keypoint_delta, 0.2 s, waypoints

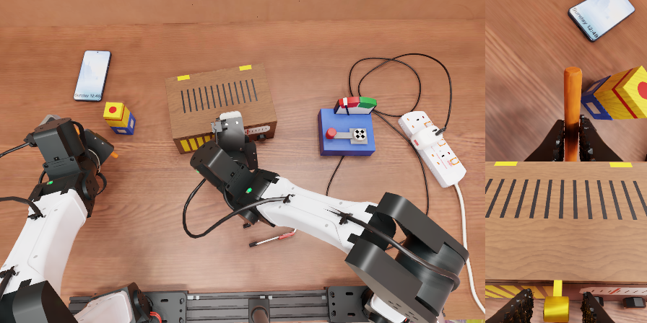R -35 692 292, -15 58 80, 98 -1 19, 36. L -332 685 278, -25 72 64, 67 -35 65, 9. Camera 792, 0 95 32, 100 0 0

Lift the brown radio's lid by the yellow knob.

L530494496506457531504452547
